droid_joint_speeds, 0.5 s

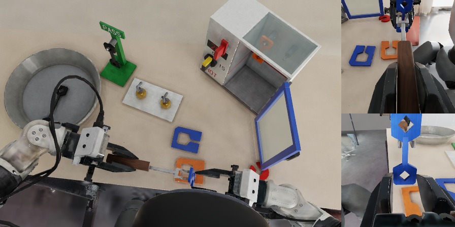R joints -25 -63 65 -11 43 -33 32, 160 -10 69, 1 99 -15, 100 -1 1, 27. L joints 7 88 -11 -15 -54 -17 -66, 164 129 105, -2 -92 -40, -100 1 1, 18. Camera 72 32 681, 34 7 -94, 19 -98 0

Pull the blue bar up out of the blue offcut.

[0.00, 0.00, 0.00, 0.00, 0.00, 0.00, 0.00, 1.00, -0.08, 0.00, -0.04, -0.12, 0.03, 0.11, 0.10, 1.00]
